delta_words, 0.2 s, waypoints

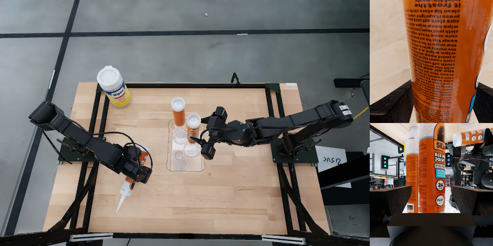R 33 742 289, -86 40 33, -36 0 -93, 68. L -228 943 173, 14 99 -2, 90 -13 -41, 46. Camera 1029, -1 92 39, 100 1 0

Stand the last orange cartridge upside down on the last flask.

R right 13 up 9 near 5 tipaway 0 open 1 L right 17 up 21 away 10 tipaway 4 cw 4 tipright 6 close 45
